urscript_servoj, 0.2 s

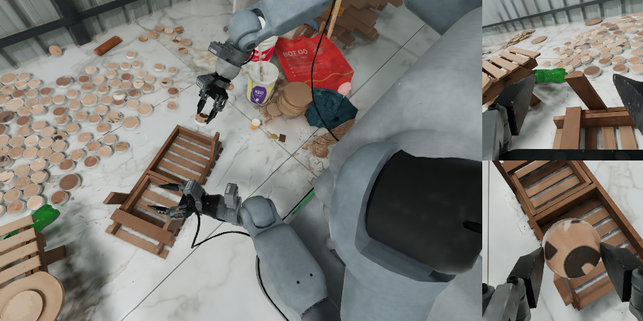R joints 25 68 -88 81 68 -20 -31, 470 90 301, -5 57 -82, 100 -2 -7, 49. L joints 98 -72 -16 -107 -4 -4 -54, 349 366 280, 80 57 -16, 52 -81 -27, 71. Camera 84 395 933, 25 -40 -88, -69 -71 13
servoj([0.4360, 1.1788, -1.5397, 1.4144, 1.1947, -0.3433, -0.5324]) # right
rq_move(132) # right
servoj([1.7121, -1.2649, -0.2746, -1.8606, -0.0660, -0.0761, -0.9511]) # left
rq_move(78) # left

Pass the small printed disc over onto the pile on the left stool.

servoj([0.4327, 1.2345, -1.5200, 1.3060, 1.1980, -0.3082, -0.6090]) # right
rq_move(161) # right
servoj([1.6801, -1.2884, -0.2156, -1.8639, -0.0092, -0.0251, -0.9590]) # left
rq_move(80) # left
